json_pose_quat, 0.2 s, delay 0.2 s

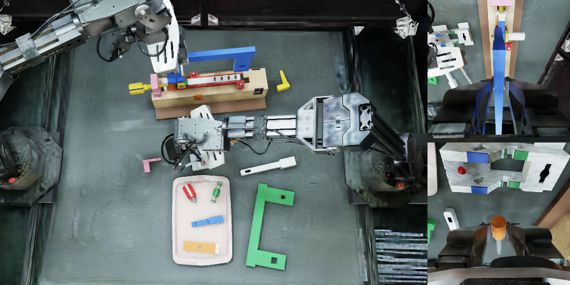R 69 -63 54, 15 -44 -88, 95 30 1, 19. L 204 40 243, 3 -26 -97, 99 11 0, 12. Camera -180 -17 993, 25 -1 -97, 1 -100 1
{"right": {"position": [0.069, -0.063, 0.054], "rotation": [0.197, 0.575, 0.782, -0.140], "gripper": 0.019}, "left": {"position": [0.204, 0.040, 0.243], "rotation": [0.098, 0.659, 0.740, -0.088], "gripper": 0.012}}

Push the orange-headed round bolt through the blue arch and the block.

{"right": {"position": [0.055, -0.049, 0.071], "rotation": [0.214, 0.437, 0.870, -0.079], "gripper": 0.000}, "left": {"position": [0.199, 0.033, 0.237], "gripper": 0.000}}
